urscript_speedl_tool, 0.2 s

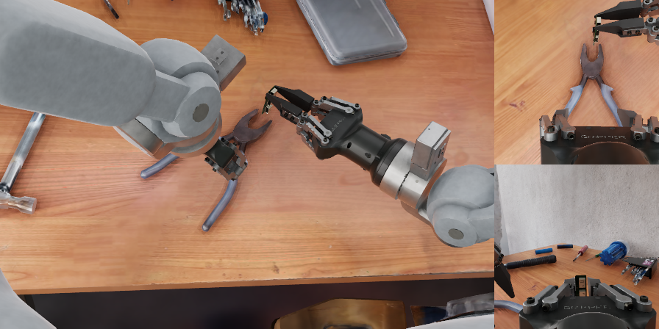R 169 778 583, -78 15 61, 62 3 78, 16. L 89 818 500, 26 91 33, 79 0 -62, 69. Camera 855, 14 85 51, 99 -16 0

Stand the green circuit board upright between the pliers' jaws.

speedl(in_tool([-0.002, 0.002, 0.002, 0.00, 0.00, 0.00]), a=5) # right
rq_move(254) # right
speedl(in_tool([0.000, 0.000, 0.000, 0.00, 0.00, 0.00]), a=5) # left
rq_move(79) # left
